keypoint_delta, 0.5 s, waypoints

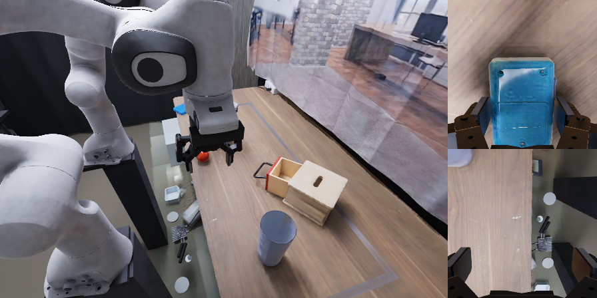R -34 357 348, -3 100 0, -96 -3 -28, 85. L -27 631 828, 0 100 0, -43 0 -90, 55. Camera 658, 0 66 75, 100 0 0

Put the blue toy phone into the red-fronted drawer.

L501488498521501543481501459
